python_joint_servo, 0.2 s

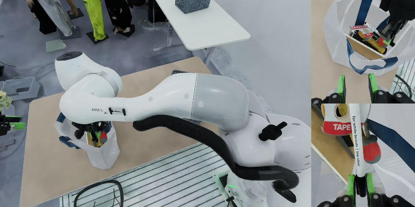R joints 38 39 19 -63 7 99 73, 412 196 185, -24 18 -96, -35 -93 -9, 13. L joints -47 -39 47 -125 -7 111 53, 467 381 339, 17 -57 -81, -85 -51 17, 33. Camera 133 20 774, 48 -17 -86, -35 -94 -1
right.servo_j([0.666, 0.674, 0.327, -1.101, 0.123, 1.725, 1.266])
right.gripper.move(0.013)
left.servo_j([-0.815, -0.681, 0.822, -2.190, -0.126, 1.940, 0.930])
left.gripper.move(0.033)

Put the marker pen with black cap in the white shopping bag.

right.servo_j([0.657, 0.685, 0.332, -1.103, 0.141, 1.734, 1.254])
right.gripper.move(0.000)
